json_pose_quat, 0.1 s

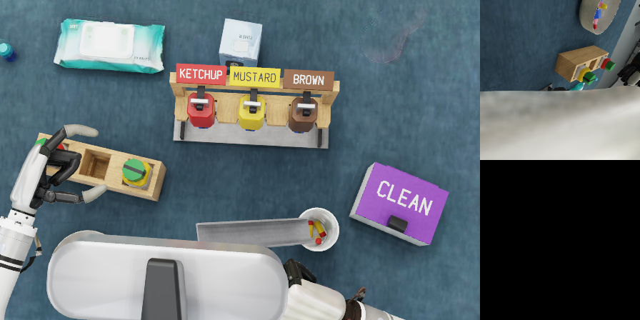R 210 -11 184, 39 68 -62, -11 70 70, 17, tips -16 98 114, -34 119 142, -32 81 87, -42 81 67, -56 83 55. L 356 253 221, 22 -97 6, 97 22 11, 75, tips -2 81 134, 11 150 146, 18 80 84, 35 78 77, 50 82 63. Camera 205 21 1124, 18 1 -98, 5 -100 0
{"right": {"position": [0.210, -0.011, 0.184], "rotation": [0.203, 0.025, 0.900, 0.385], "gripper": 0.017, "thumb": [-0.016, 0.098, 0.114], "index": [-0.034, 0.119, 0.142], "middle": [-0.032, 0.081, 0.087], "ring": [-0.042, 0.081, 0.067], "little": [-0.056, 0.083, 0.055]}, "left": {"position": [0.356, 0.253, 0.221], "rotation": [0.593, 0.457, 0.511, -0.423], "gripper": 0.075, "thumb": [-0.002, 0.081, 0.134], "index": [0.011, 0.150, 0.146], "middle": [0.018, 0.080, 0.084], "ring": [0.035, 0.078, 0.077], "little": [0.050, 0.082, 0.063]}}

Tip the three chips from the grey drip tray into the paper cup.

{"right": {"position": [0.212, -0.001, 0.174], "rotation": [0.217, 0.006, 0.922, 0.321], "gripper": 0.000, "thumb": [-0.016, 0.098, 0.115], "index": [-0.034, 0.118, 0.142]}, "left": {"gripper": 0.081, "index": [0.011, 0.149, 0.146]}}
